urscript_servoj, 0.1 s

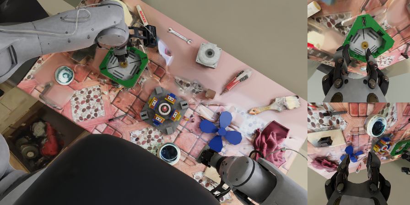R joints 21 -40 -52 -123 -124 -34 -11, 263 -148 140, 0 29 -96, 0 96 29, 52. L joints 33 -46 -17 -78 31 -18 -66, 415 273 70, 1 -5 -100, -78 -62 2, 44. Camera 198 8 1078, 13 8 -99, 54 -84 0
servoj([0.3606, -0.7012, -0.9031, -2.1472, -2.1581, -0.5996, -0.1873]) # right
rq_move(144) # right
servoj([0.5779, -0.8060, -0.2885, -1.3637, 0.5379, -0.3112, -1.1491]) # left
rq_move(162) # left

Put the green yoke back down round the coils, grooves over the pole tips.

rq_move(143) # right
servoj([0.5620, -0.8225, -0.2988, -1.2879, 0.5207, -0.3025, -1.1696]) # left
rq_move(163) # left
